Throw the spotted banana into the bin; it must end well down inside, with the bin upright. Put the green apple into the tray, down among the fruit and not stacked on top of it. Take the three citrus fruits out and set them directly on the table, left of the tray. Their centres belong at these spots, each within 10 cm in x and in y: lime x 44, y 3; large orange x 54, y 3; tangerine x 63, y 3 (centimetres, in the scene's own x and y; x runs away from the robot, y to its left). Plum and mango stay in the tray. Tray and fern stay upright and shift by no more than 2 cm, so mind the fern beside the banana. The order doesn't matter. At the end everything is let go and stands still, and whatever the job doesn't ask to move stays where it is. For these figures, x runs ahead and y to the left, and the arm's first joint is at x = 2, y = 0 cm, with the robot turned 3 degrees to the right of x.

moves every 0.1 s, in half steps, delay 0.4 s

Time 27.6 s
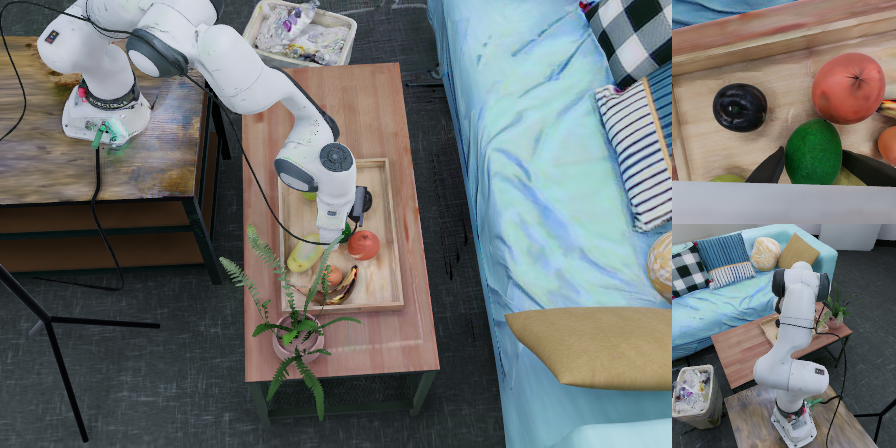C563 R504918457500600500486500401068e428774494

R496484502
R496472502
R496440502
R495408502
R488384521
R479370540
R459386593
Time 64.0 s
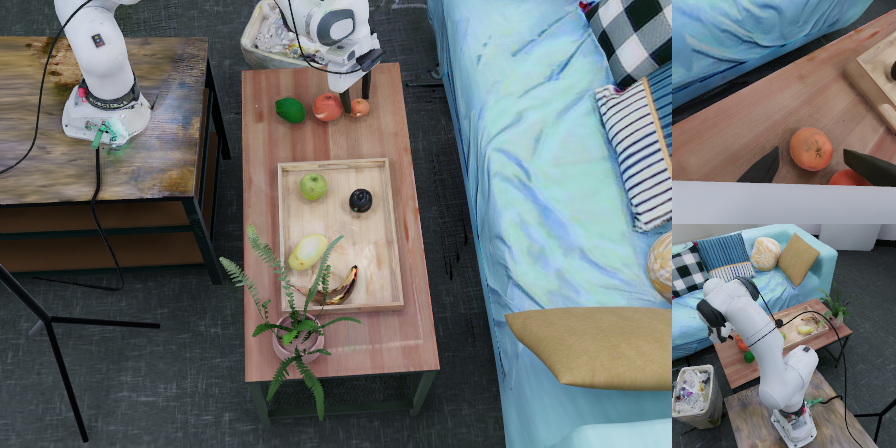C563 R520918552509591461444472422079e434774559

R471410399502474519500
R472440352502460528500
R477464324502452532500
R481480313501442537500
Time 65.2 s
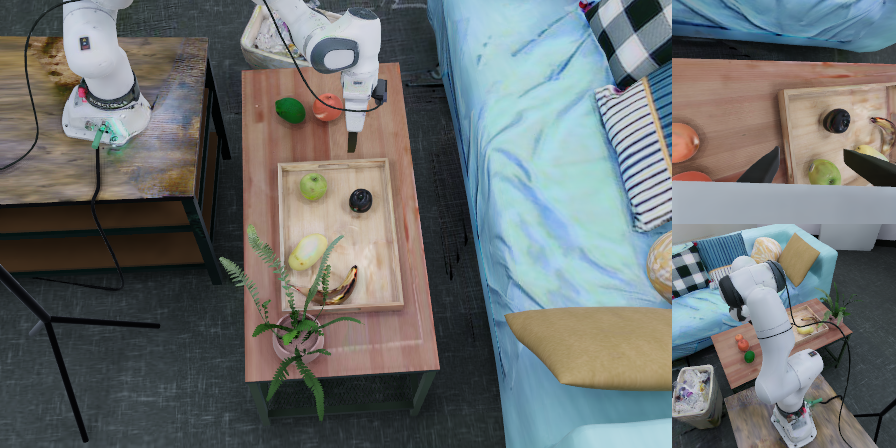C563 R515897504496592460498460408079e429761536

R520506322510424542500
R521510319511430539500
R522514316512434536500
R522518327511444530500
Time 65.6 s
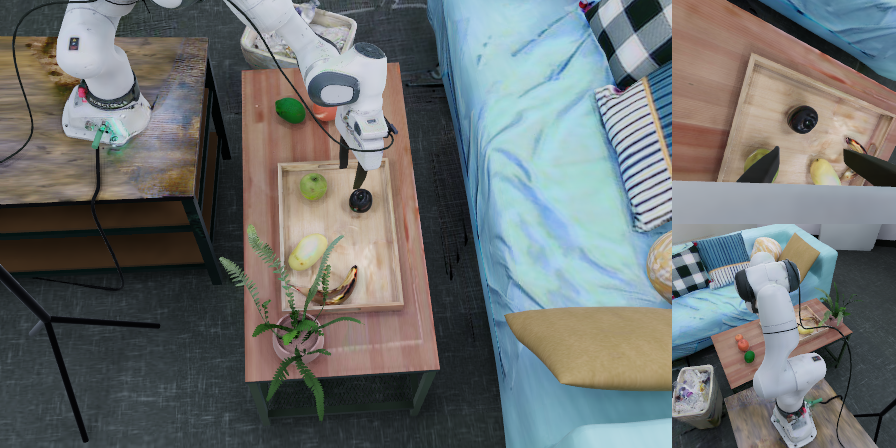C563 R514895478490592463541469414079e430762523

R523522338509450524500
R522528369507462516500
R523530395505472511500
R521530426503482507500
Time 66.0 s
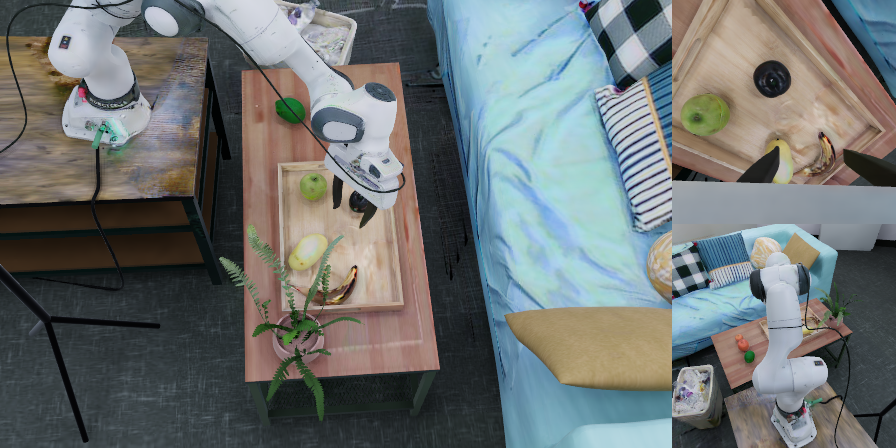C563 R513895451484592463571485431079e432769511

R519526445503488503500
R518522463503490501500
R516516473502492499500
R515510480502494499500
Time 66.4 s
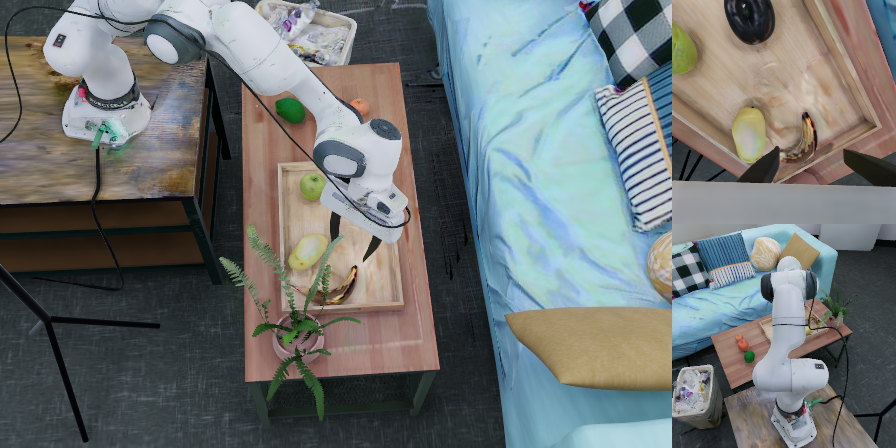C563 R512898431481591463583495444079e434777502

R514506483502494499500
R512504483502494499500
R510502484502494499500
R510502484502494499500
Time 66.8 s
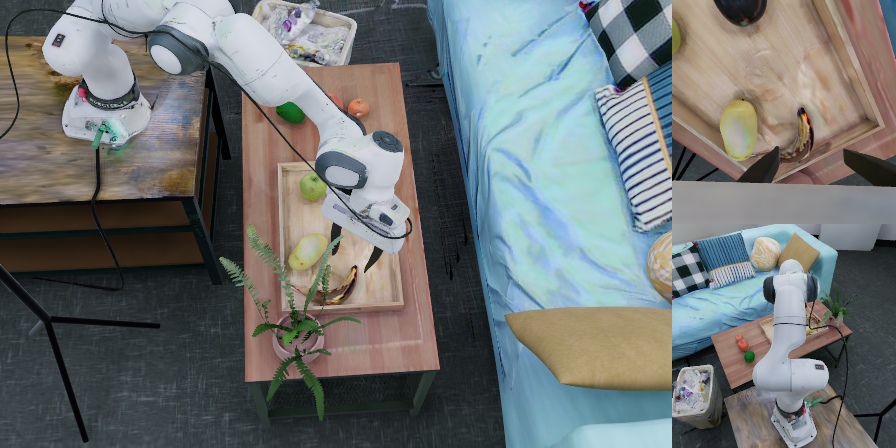C563 R513901428481591463583496445079e435781500

R509502485502494499500
R509502485502494499500
R509502485
R509502485
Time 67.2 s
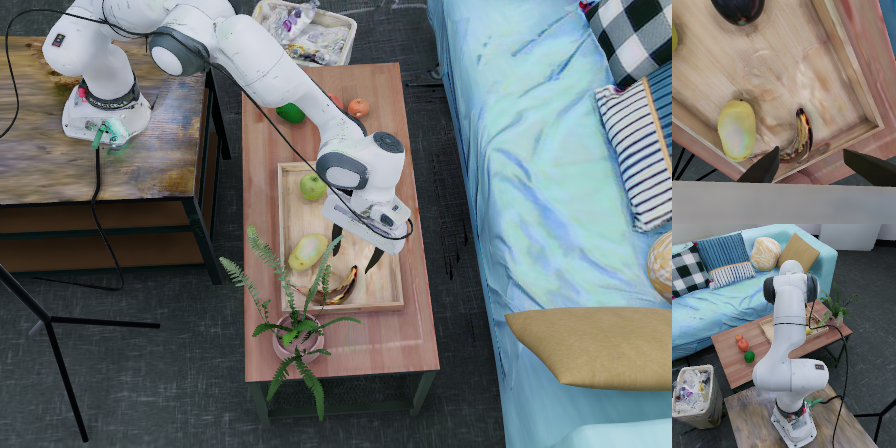C563 R513901428481591463584495445079e436782499

R509502485
R508502488
R507502490
R504502494
R504502498
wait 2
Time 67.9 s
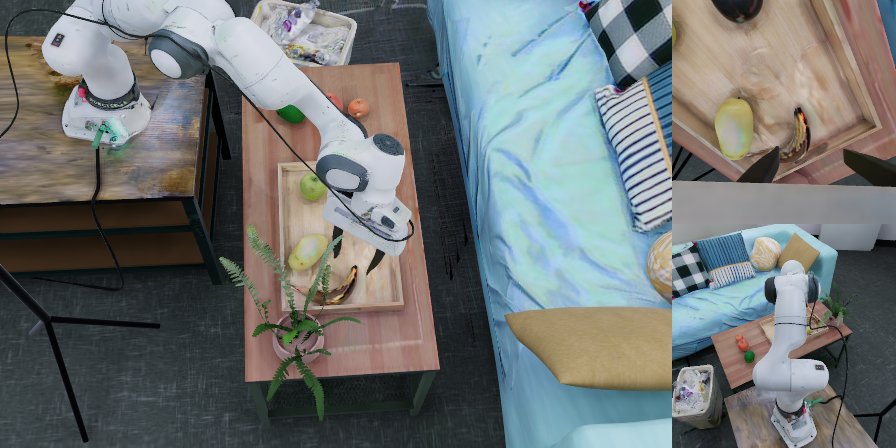C563 R514901426482591464585496447079e435782498

hold
hold
hold
hold
R498510496500502500478
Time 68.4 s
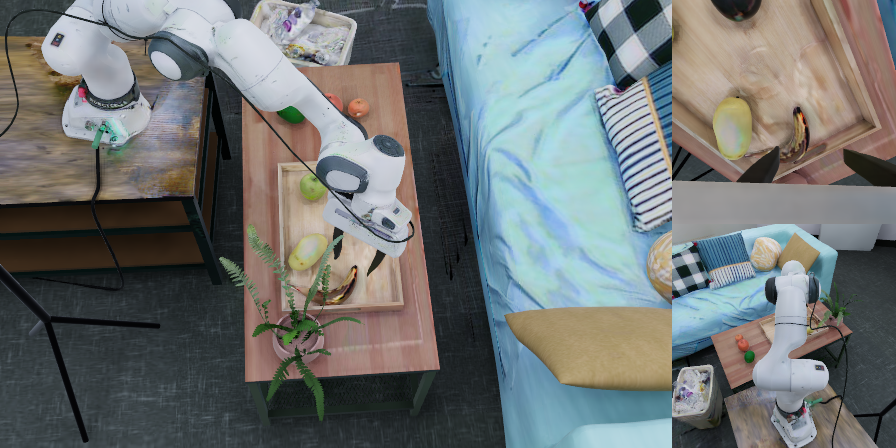C563 R514901426482591463585496447079e435783498

R497518493499502498478
R491540484499506498489
R489560476498508496500
R489568472498510495500
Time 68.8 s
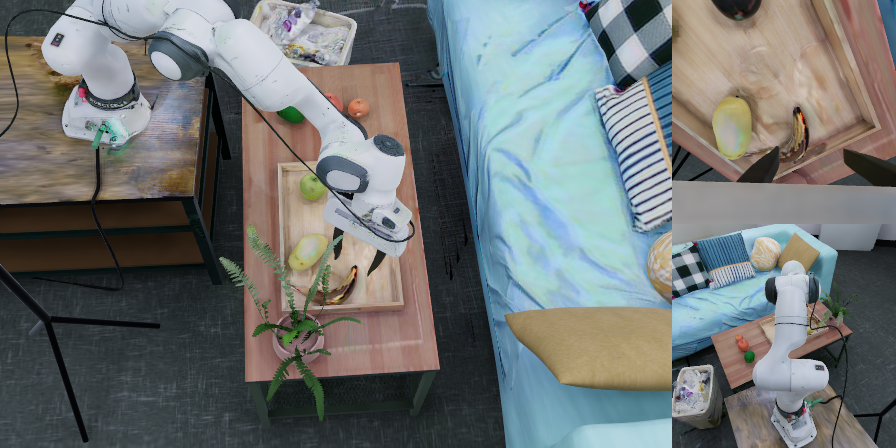C563 R514901426482591463585496448074e436783498

R493572470497510493500
R498562472497508493500
R502552475497506493500
R505540478497504493500
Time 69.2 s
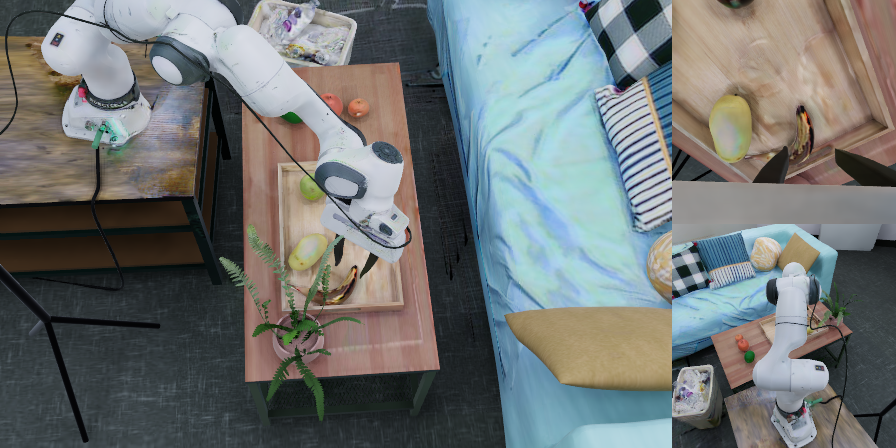C563 R512906424480591464584497446058e436786496

R506534480495504494500
R506524484495504494500
R507518486495502494500
R508510490495502494500
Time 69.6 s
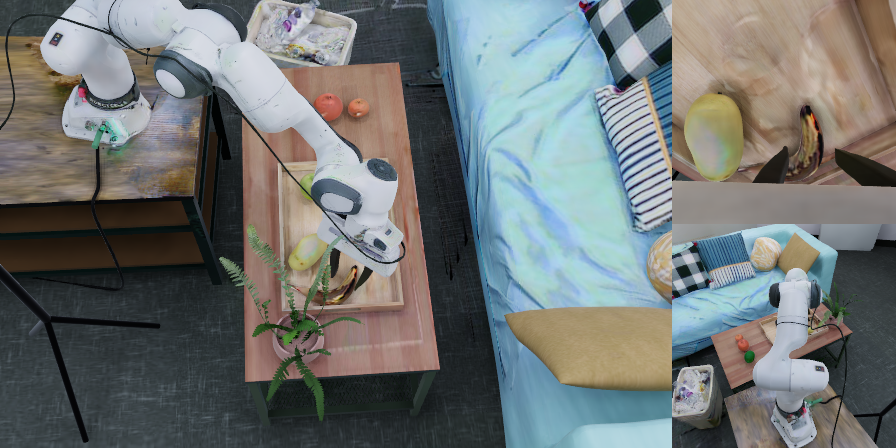C563 R510916421480592465583497444058e437792494

R507504492496504495500
R506500493496504495500
R506500493496504495500
R504500494496504495500
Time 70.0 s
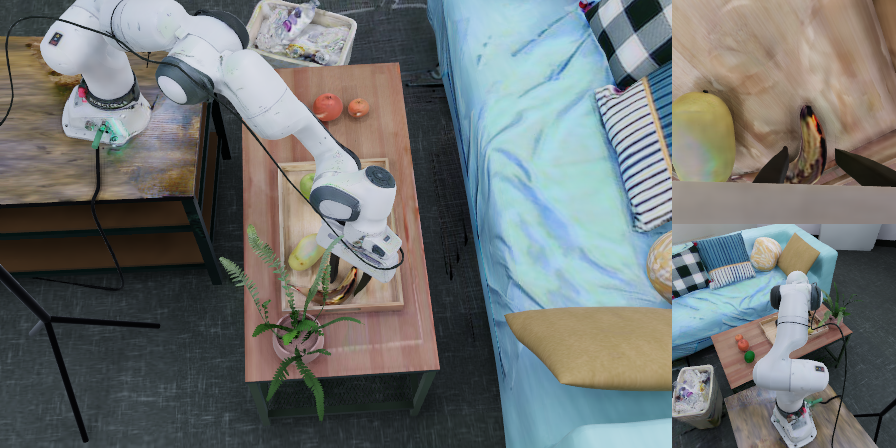C563 R510920419481592465583496444058e437795492

R504500494496504495500
R502502495496504495500
R505502496496504495500
R505502496496504495500
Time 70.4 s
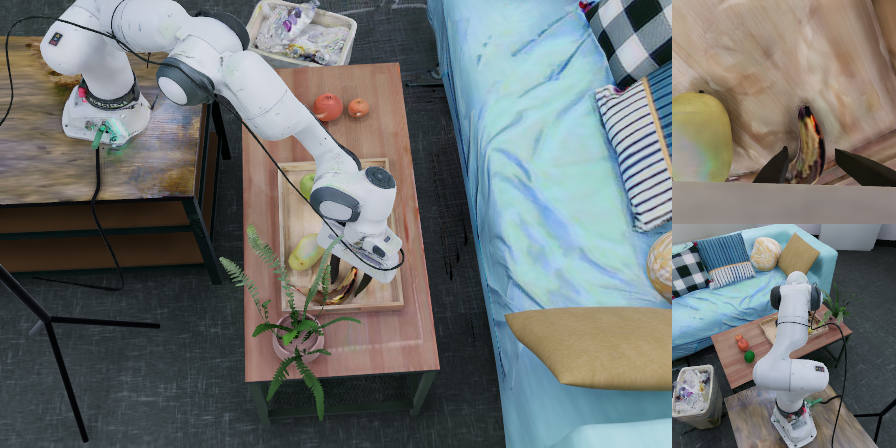C563 R510920419481592465583496444058e438796492

R505500496496504495500
R505500496496504495500
R505500496496504495500
R503500497496504495500
R503500497496504495500
R503500497
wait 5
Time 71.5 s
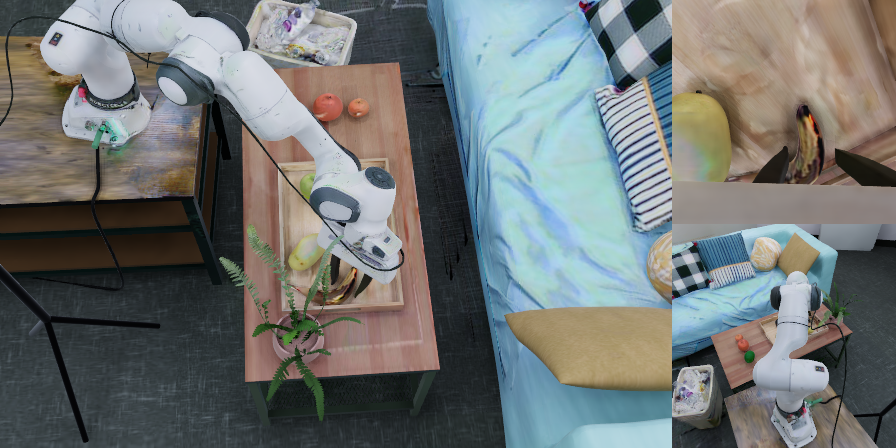C563 R510920419481592465582495444058e438796492

hold
hold
R498500505
R497500503
R496500502
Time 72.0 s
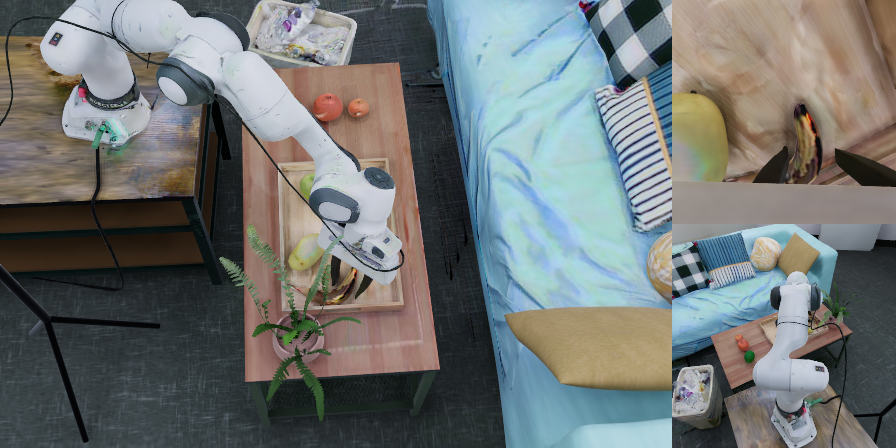C563 R511920418482591464582493443058e438796492

R496500502
R496500502
R496500502503500501460
R496500502503500501460
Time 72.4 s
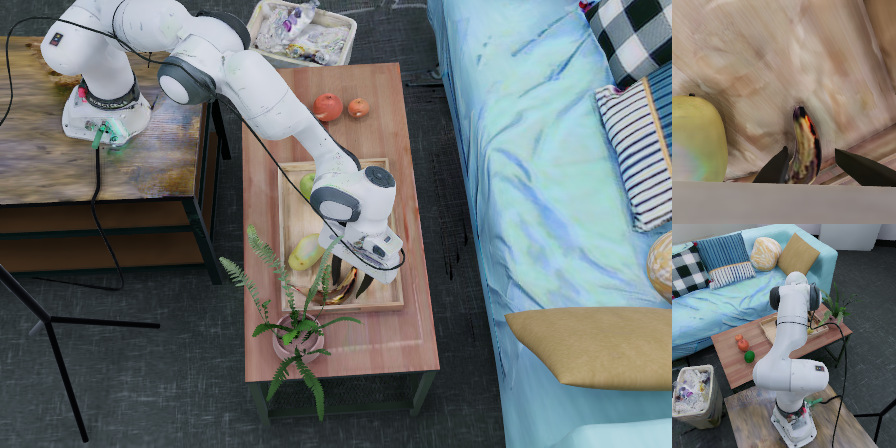C563 R511920418482591463582493443058e438796493

R496500502503500501460
R496500502503500501469
R496500502503500501469
R496500502503500501469
R496500502
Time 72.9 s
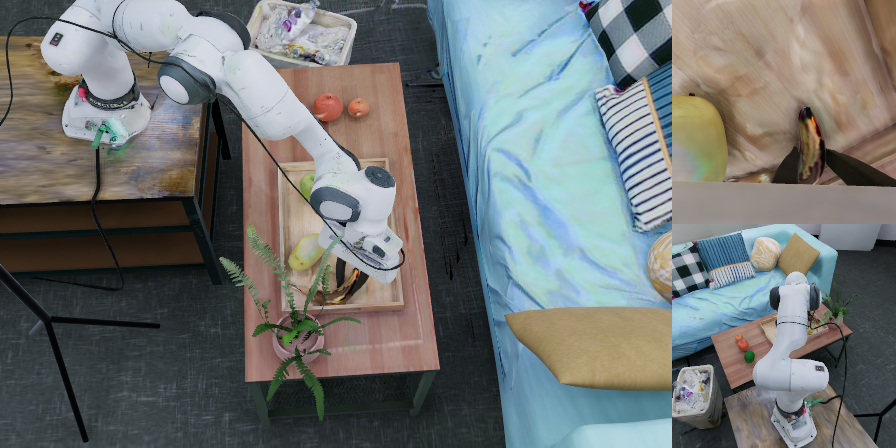C563 R511920418482591463582493443032e438796493

R496500502
R496498502
R496498502
R498488505
R501478511
R506448523
R511418534
R517376561
R516346583503502501490
R503350626504504500490
R490364661506506499490
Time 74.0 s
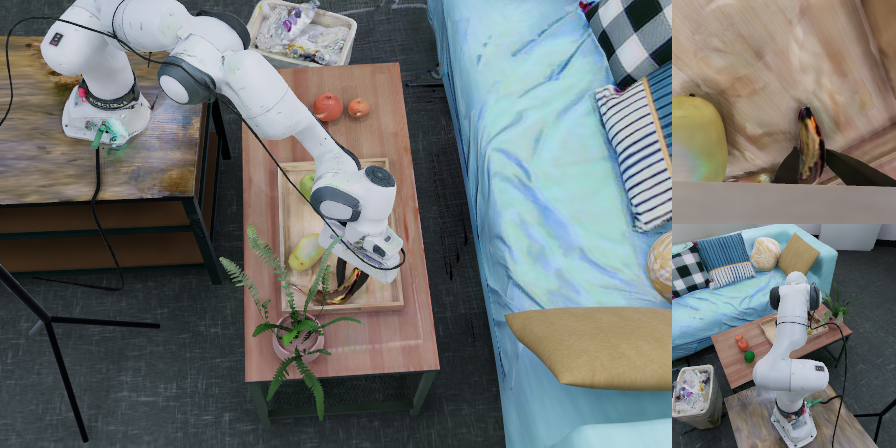C563 R512919419483591463582492443032e438795494

R467402689508508499490
R453434701508510499490
R442460705508510499490
R438474702509512496490
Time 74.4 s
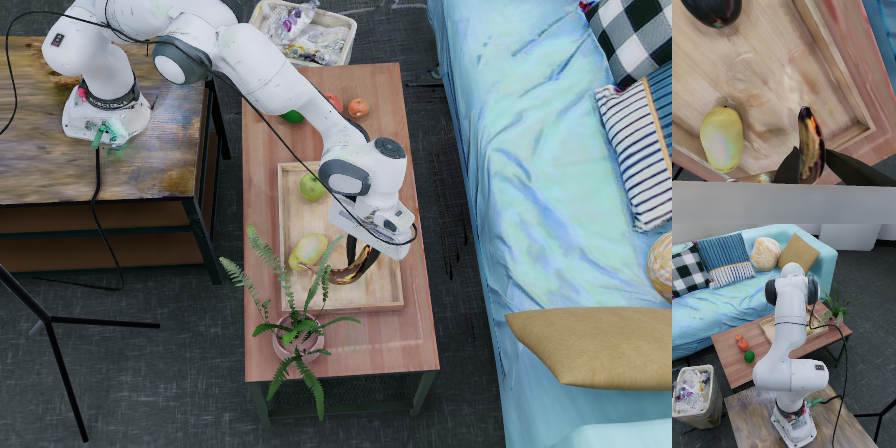C563 R518899431485592464582491443032e436782500

R441478698508512494490
R446478694509512491490
R449478692508512490490
R453476691508512488490
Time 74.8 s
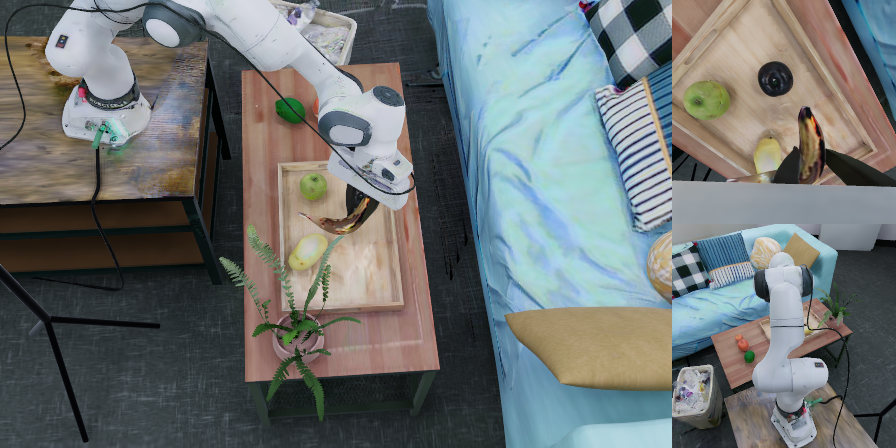C563 R515894461484593468580493440032e431768511

R454476688508514488490
R456476687508514488490
R457476686510514489490
R461476685510514489490
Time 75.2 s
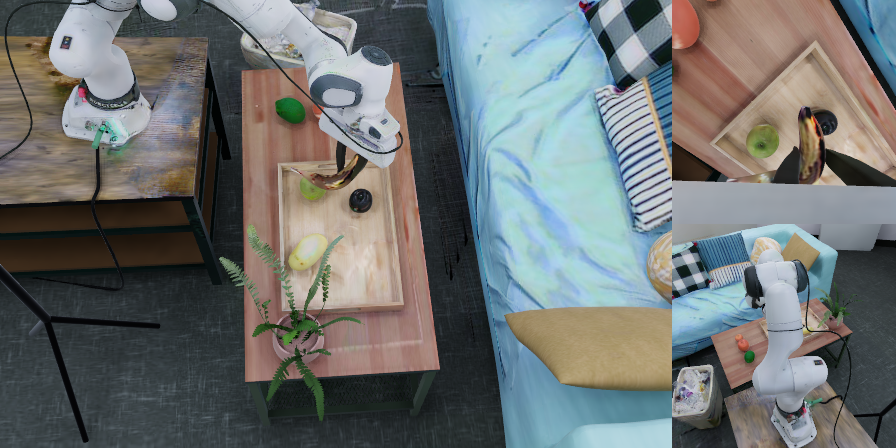C563 R511894487485595473577494437032e427760519

R462478682510514489490
R464478681509514487490
R464480681508514488490
R464480681508514490490
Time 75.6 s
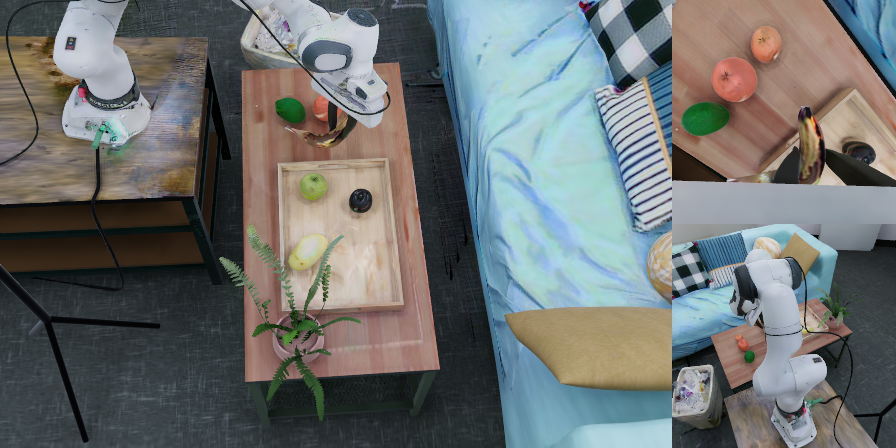C563 R506894516487597478573494432032e423755527

R467480682508514490490
R470480681510514489490
R472482680510514489490
R472482680510516489490
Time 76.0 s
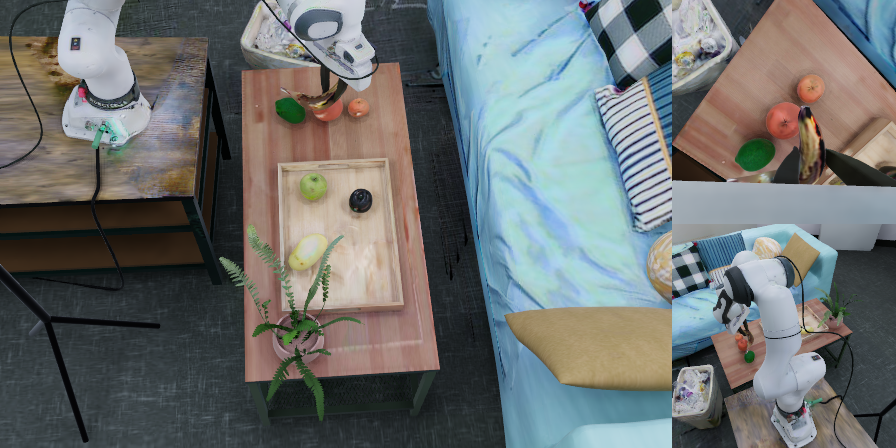C563 R501893545490598484569495428032e420753535

R474484679509514491490
R478486684509514491490
R484496687510514493490
R490508689510514493490
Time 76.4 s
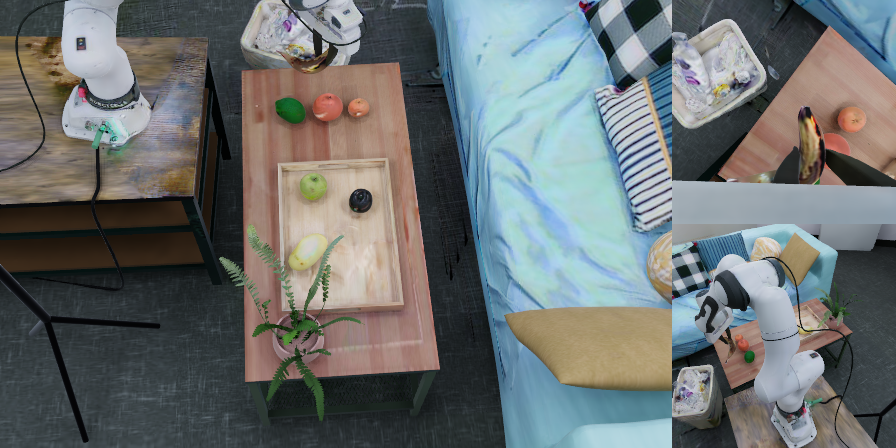C563 R496893574493599489565496424032e419752542

R492540684508512494490
R495568678509512496490
R501604647507510497490
R509630617506510495490
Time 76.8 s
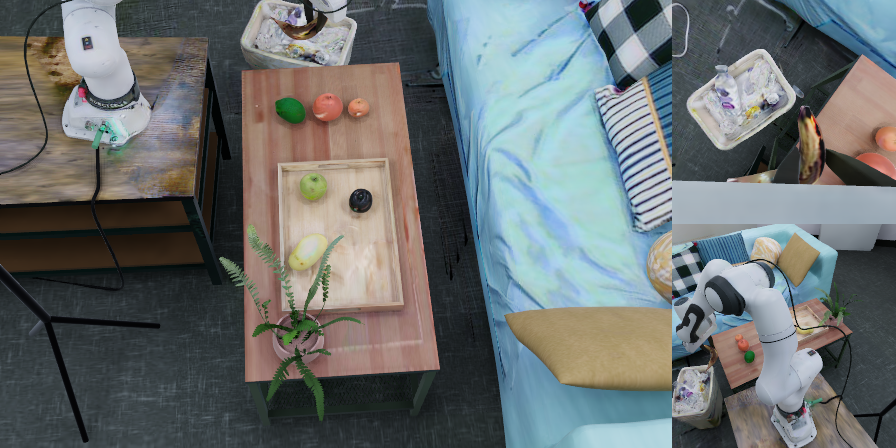C563 R489891605497600494561497421032e419754551

R521628574504508494490
R527616545501506493490
R529586526499504494490
R530558517499502494490
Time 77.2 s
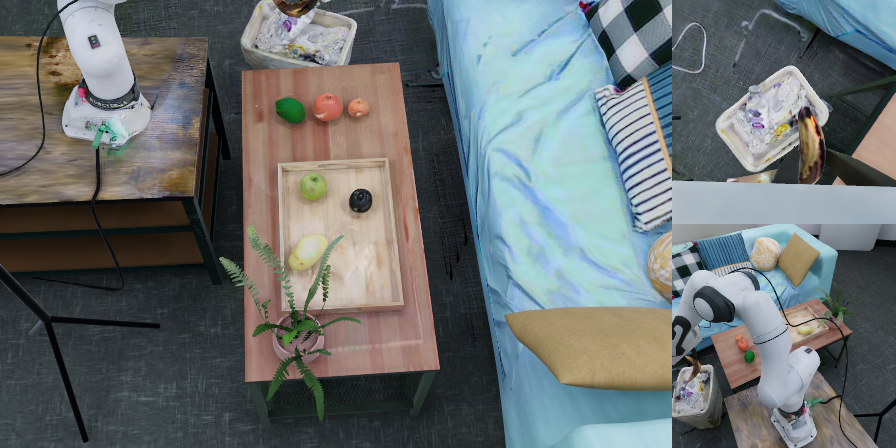C563 R484902628497600499557501418032e424763561

R526532514499502492490
R524518513499502492490
R521508512497500493490
R518502511498500495490
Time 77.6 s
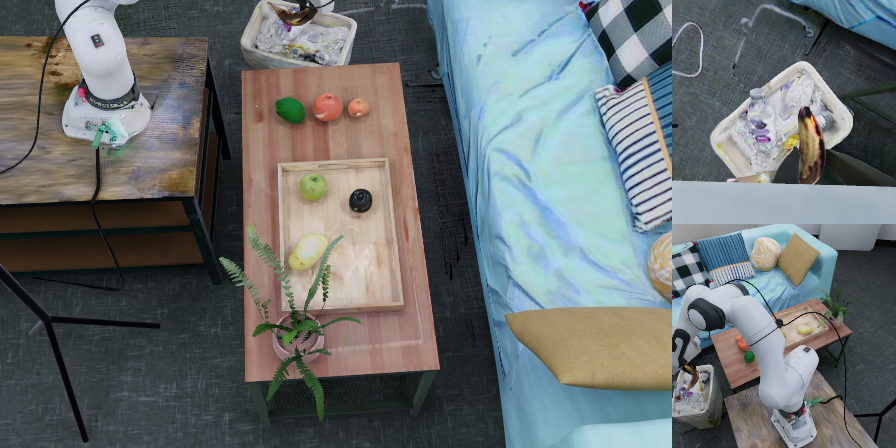C563 R484917632497600501555502417032e429773566

R518500510498500495490
R514498507498500495490
R514500507498500495490
R513500505498500495490
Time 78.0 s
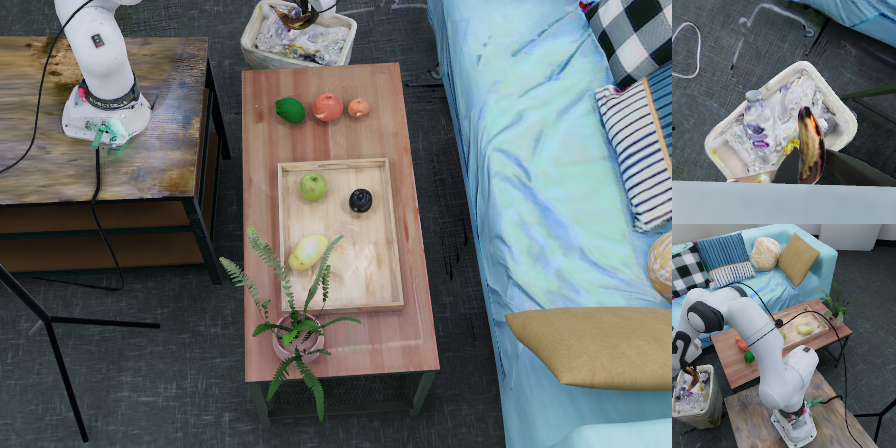C563 R486920633497600501555503417032e431777568

R513500505498500495490
R513500505498500495490
R513500505498500495490
R513500505498500495490
R511500506
R507500506
R504500505
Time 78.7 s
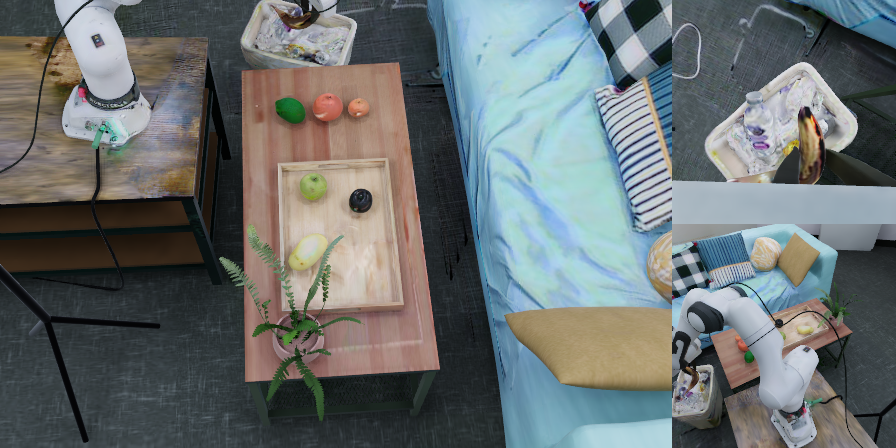C563 R486920633498600501555502417032e431777568

hold
hold
hold
hold
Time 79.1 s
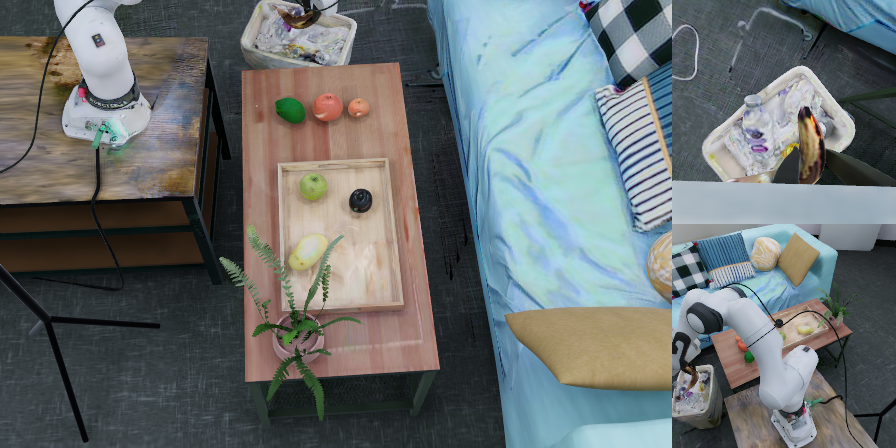C563 R487920634499600500555501417032e431777568

R499500498500500500540
R500500500500500500540
R500500500500500500540
R499500498500500500521
R497502499498500501506
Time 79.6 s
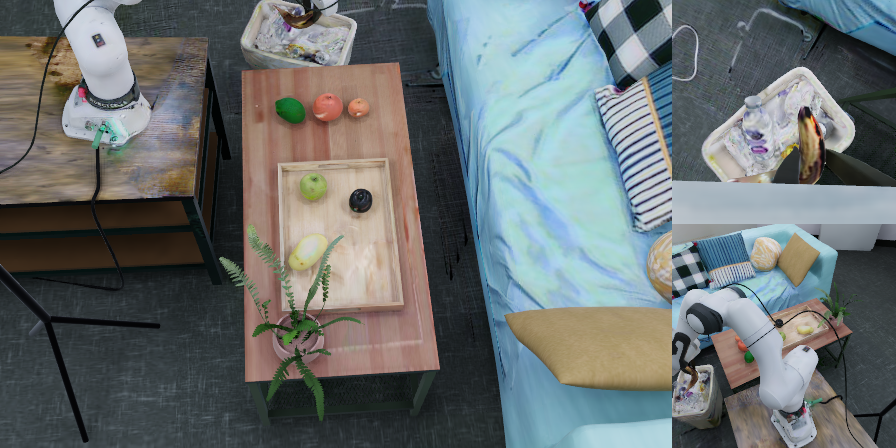C563 R488920634500600500555500417039e431777569

R497502497
R497502497
R497502497
R497502497
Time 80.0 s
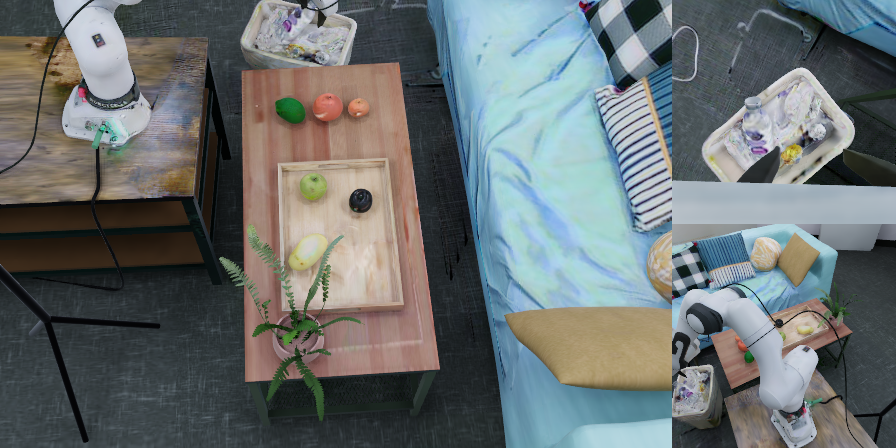C563 R488920634500600500555500416079e431777569

R497502497
R498492496
R498482496
R498452496
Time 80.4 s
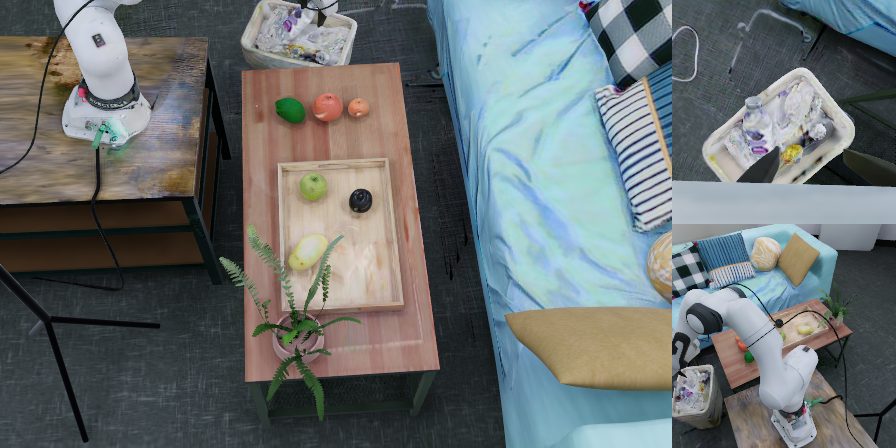C563 R488920634500600500555500416079e430777569

R496424495
R493392494
R488368492
R482374489
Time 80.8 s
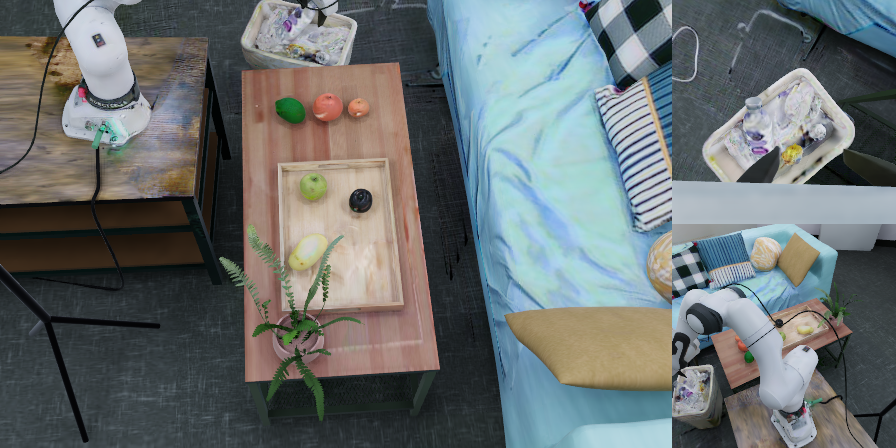C563 R488919634501600500555500416079e430776569

R475390485501502506500
R471418480501500508500
R469440479501500508500
R469458479501498508500
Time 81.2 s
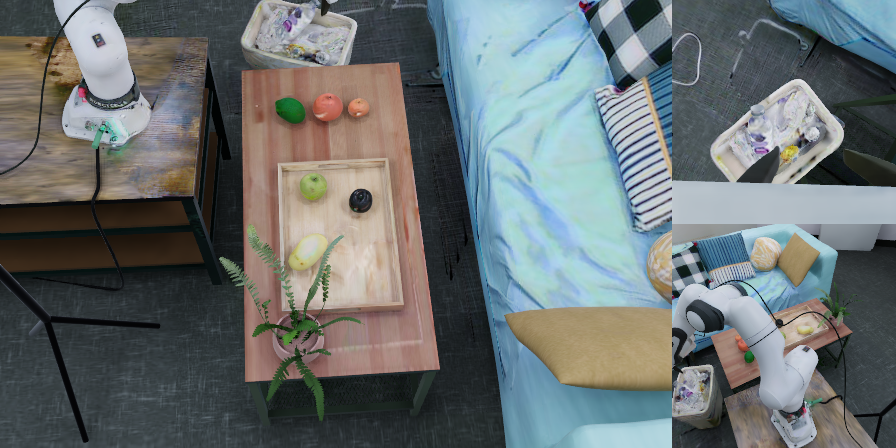C563 R491908636503600499555498417079e427772567

R469470481503498507500
R470478483503498507500
R471482485504498509500
R474484486504498509500
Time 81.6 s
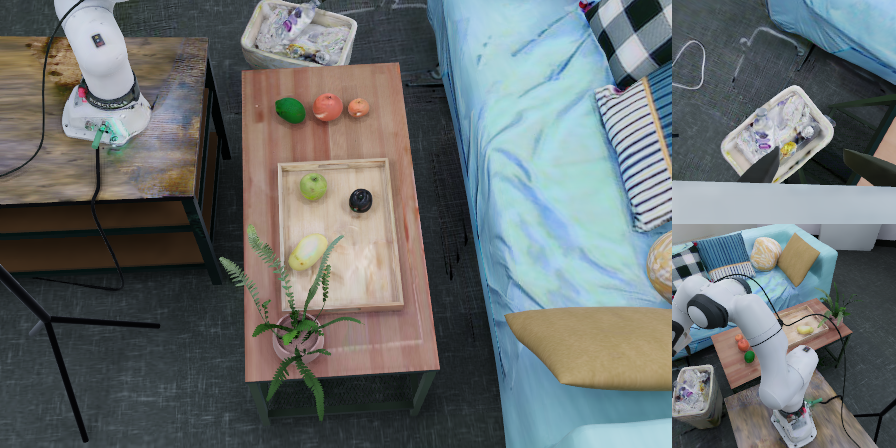C563 R491896636503600499554497416079e423765565

R474484486503498507500
R474484486503496507500
R475484487503496507500
R475484487503496507500
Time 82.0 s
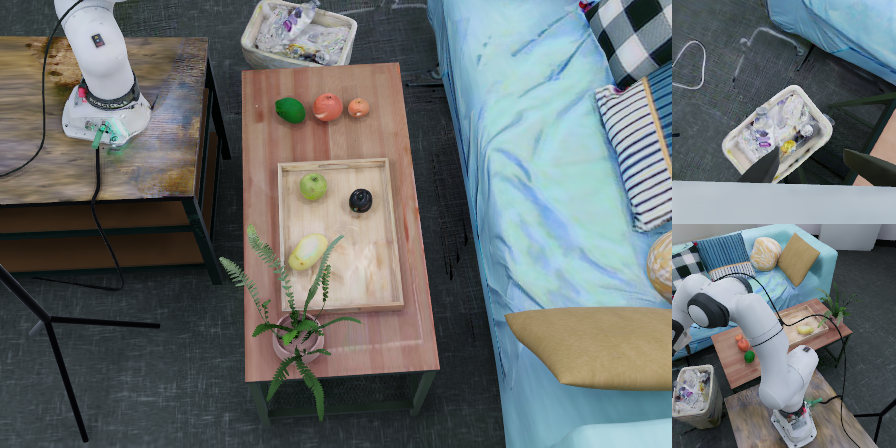C563 R491895635503600499554497416079e423764564

R476484487503496507500
R476484487503496507500
R476484487503496507500
R476484487503496507500
R476484487503496507500
R481486487502498505500
R486488489
R490492493
R492498497
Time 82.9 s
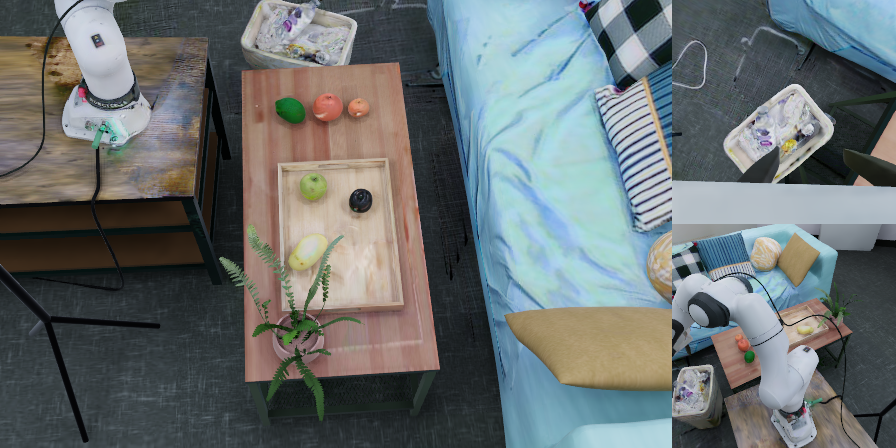C563 R490895635502600499554498416079e422763564

R496500500
hold
hold
hold
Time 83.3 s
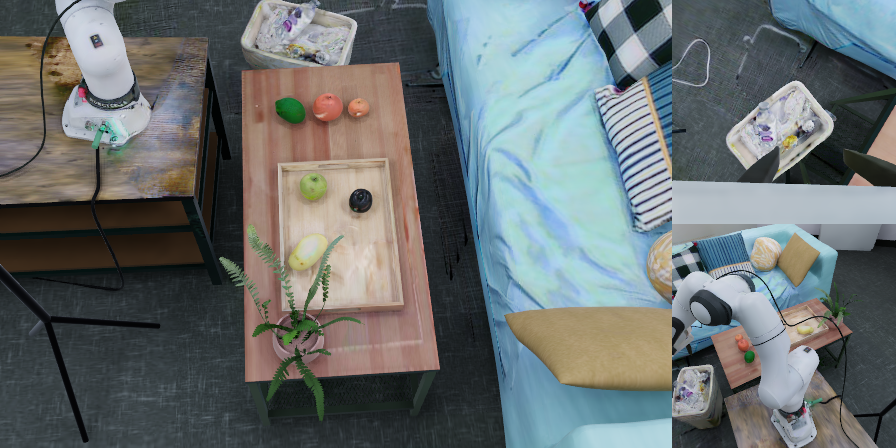C563 R488893634501600500554500416079e422761562

hold
hold
hold
hold
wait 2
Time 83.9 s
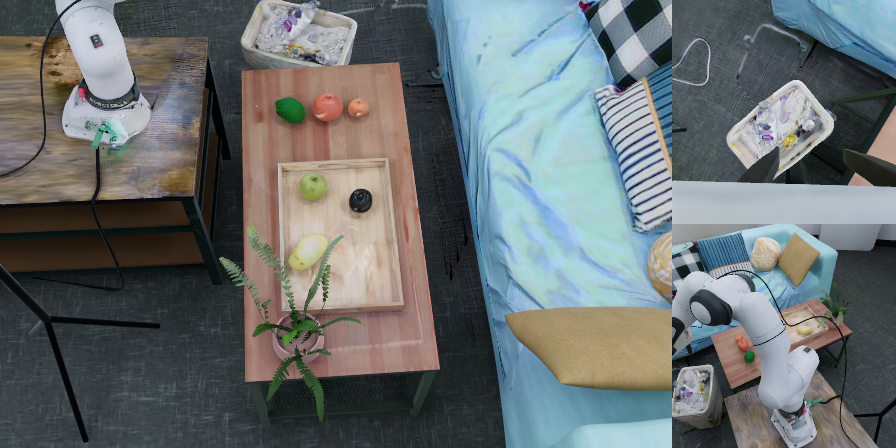C563 R488893634500600500555500416079e421761562

hold
hold
hold
hold
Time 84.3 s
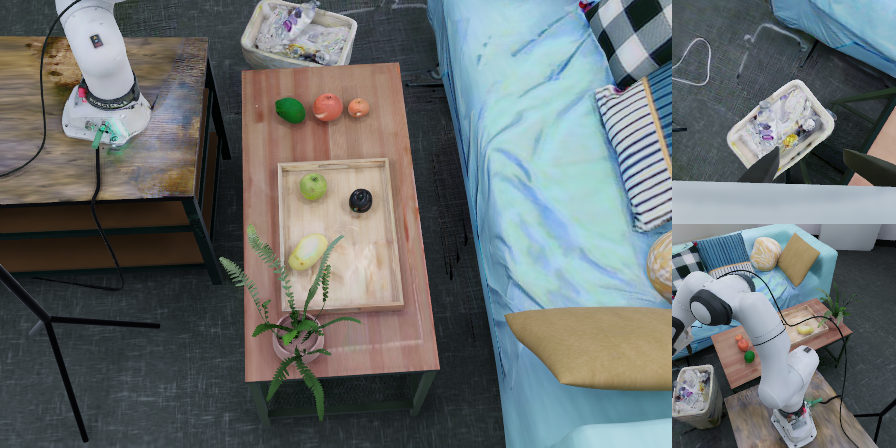C563 R488893634500600500555500416079e421761562

done
